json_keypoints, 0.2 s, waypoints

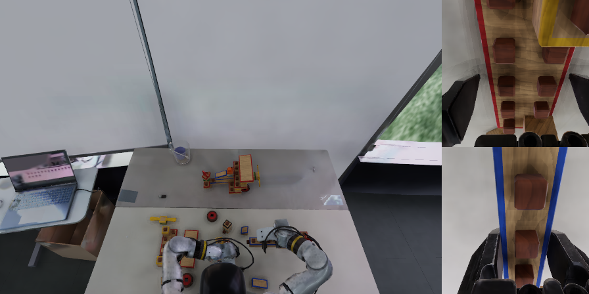R 259 -245 76, 1 -14 -99, 100 -5 1, 31. L 221 -15 20, 14 2 -99, -18 98 -1, 77. Camera -67 -1 1086, 65 -1 -76, -3 -100 -2
{"right": {"points": [258.2, -228.9, 194.8, 233.5, -244.1, 75.6, 284.6, -246.5, 76.3]}, "left": {"points": [203.8, -17.1, 138.8, 211.9, 32.7, 19.6, 229.2, -62.7, 20.4]}}

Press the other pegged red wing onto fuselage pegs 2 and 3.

{"right": {"points": [258.3, -225.8, 194.7, 248.1, -242.0, 75.8, 268.1, -243.1, 75.9]}, "left": {"points": [204.5, -12.1, 164.9, 212.1, 38.9, 46.1, 230.3, -56.9, 46.1]}}
